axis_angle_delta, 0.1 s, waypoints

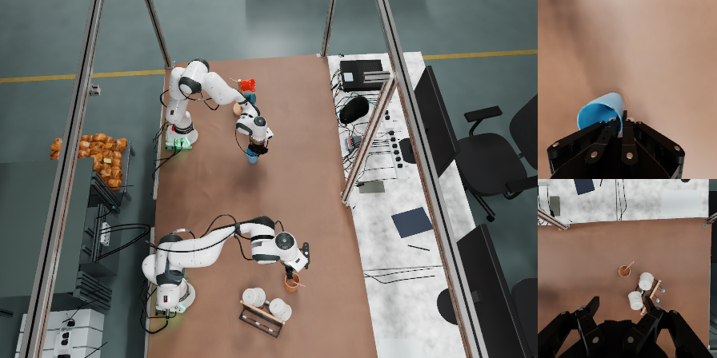R 572 -524 492, 11 2 -99, -2 -100 -2, 89. L 460 305 82, -5 -1 -100, 95 -32 -4, 6. Camera 449 -1000 2271, 3 46 -89, 100 -6 0

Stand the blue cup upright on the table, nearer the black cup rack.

left position: 0.1 0.0 4.0; rotation: -0.19 -0.06 -0.98 0.4; gripper: 0.0
